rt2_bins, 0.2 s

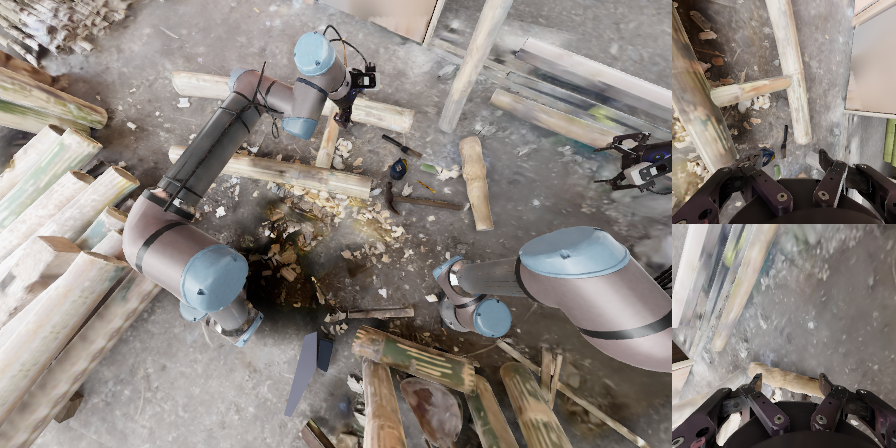R 466 -761 325, 31 17 -94, -94 -12 -33, 88. L 628 -24 357, 36 -34 -87, 80 -36 48, 88. Camera 82 7 969, 25 3 -97, 5 -100 -2

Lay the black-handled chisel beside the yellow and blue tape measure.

0 128 128 128 128 128 128 0 128 128 128 128 128 128 0
